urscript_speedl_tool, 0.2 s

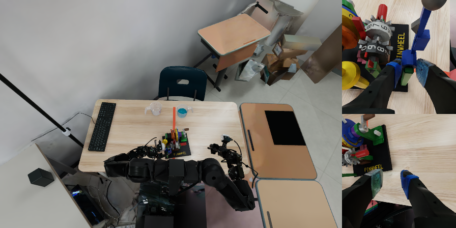R 278 1057 381, -31 75 59, 91 40 -3, 22. L 4 1151 370, 85 50 15, 19 -2 -98, 18. Camera 1268, 2 87 50, 100 -2 0

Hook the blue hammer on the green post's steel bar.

speedl(in_tool([0.000, 0.000, 0.000, 0.00, 0.00, 0.00]), a=5) # right
rq_move(192) # right
speedl(in_tool([-0.019, -0.003, 0.012, 0.00, 0.00, 0.00]), a=5) # left
rq_move(255) # left
